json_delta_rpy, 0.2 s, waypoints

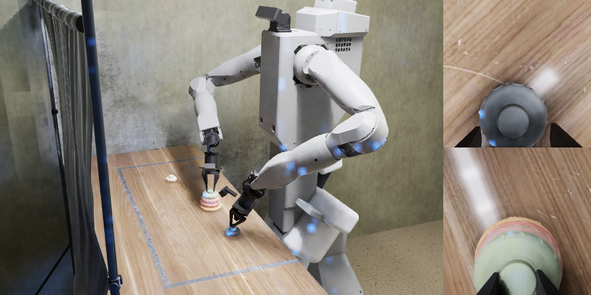R 408 35 86, 17 40 -90, 93 -38 1, 26. L 390 272 52, 33 -30 -90, -67 -74 0, 49. Camera 951 1708 915, -31 -89 -34, -94 33 0

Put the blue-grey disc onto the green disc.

{"right": {"position": {"x": 0.0, "y": -0.2, "z": -0.1}, "grip": 0.17}, "left": {"position": {"x": -1.1, "y": -0.1, "z": -7.3}, "rotation": {"roll": 0.0, "pitch": -0.2, "yaw": 0.1}, "grip": 0.55}}
